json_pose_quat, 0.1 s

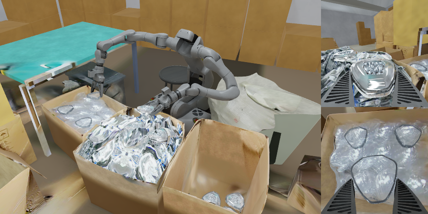R 562 -497 492, 35 10 -93, 6 -100 -8, 113. L 536 88 590, 95 -25 -18, -27 -96 -10, 118. Camera 1476 1079 1552, -61 -56 -56, -68 73 0
{"right": {"position": [0.562, -0.497, 0.492], "rotation": [0.044, -0.982, -0.024, -0.180], "gripper": 0.113}, "left": {"position": [0.536, 0.088, 0.590], "rotation": [0.050, 0.757, -0.135, 0.637], "gripper": 0.118}}

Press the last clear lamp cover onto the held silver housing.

{"right": {"position": [0.560, -0.478, 0.499], "rotation": [0.047, -0.982, -0.018, -0.185], "gripper": 0.098}, "left": {"position": [0.542, 0.091, 0.596], "rotation": [0.035, 0.747, -0.140, 0.649], "gripper": 0.077}}
